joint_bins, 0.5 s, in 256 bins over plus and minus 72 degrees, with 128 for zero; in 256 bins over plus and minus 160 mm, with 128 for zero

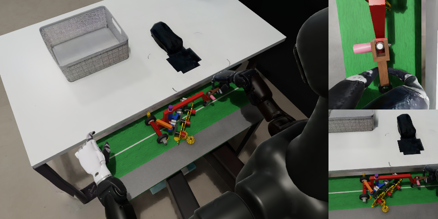R joints -29 -7 -5 13 -81 -2 52, 496 -196 -44, 2 22 -98, 100 0 2, 13, tips 0 92 166, -1 128 182, -14 93 121, -32 100 124, -51 106 119. L joints -1 37 -3 -3 25 8 13, 450 362 72, 73 -43 -52, 68 40 62, 52, tips -4 89 165, -5 159 169, 12 111 112, 28 109 113, 48 110 110. Camera -14 345 882, 48 -26 -84, -47 -88 0

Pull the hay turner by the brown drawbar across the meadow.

128 120 124 132 134 122 126 0 128 128 128 128 128 128 128 128 128 128 128 128 128 128 128 128 128 128 128 128 128 128 153 128 128 128 128 128 128 128 128 128 128 128 128 128 128 128
